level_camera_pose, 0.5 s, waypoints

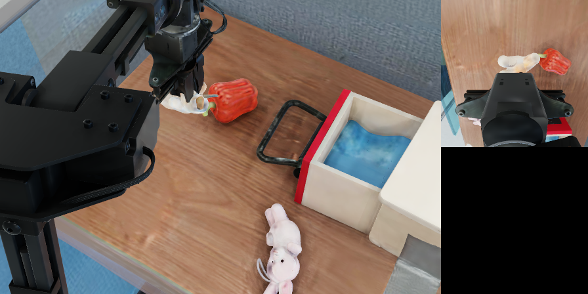R -38 484 431, 0 100 3, 52 -3 86, 9. Camera 614, 0 81 59, 100 0 0
R491621358500600503552497586009

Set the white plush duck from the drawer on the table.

R475641361500600501548499588001
